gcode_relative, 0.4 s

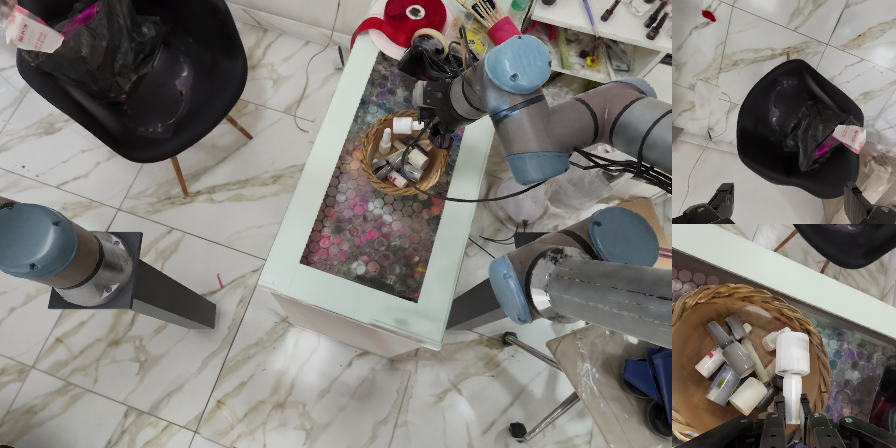R 267 -200 133, 28 18 -94, 96 -5 28, 14. L 370 542 428, 49 1 -87, 0 100 2, 88. Camera -206 -8 897, 33 -1 -95, 0 -100 1

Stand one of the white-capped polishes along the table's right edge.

T1 G91 G1 X-46.5 Y-28.1 Z30.8 A-13.8 B-10.3 C13.9 S0.4
